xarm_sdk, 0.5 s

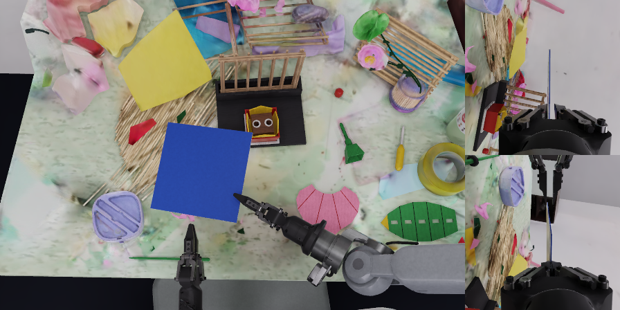R 363 1 205, 61 78 -16, -5 24 97, 3. L 309 104 180, 99 -10 7, -5 24 97, 13. Camera 124 37 1326, 28 -3 -96, -11 -99 0
right.set_servo_cartesian([363.3, 1.1, 204.7, 99.4, 10.4, 143.7])
right.set_gripper_position(28)
left.set_servo_cartesian([308.6, 104.4, 179.7, 85.7, 13.2, 83.1])
left.set_gripper_position(126)

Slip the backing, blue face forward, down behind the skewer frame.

right.set_gripper_position(0)
left.set_servo_cartesian([295.0, 105.1, 178.6, 85.7, 13.0, 82.7])
left.set_gripper_position(131)
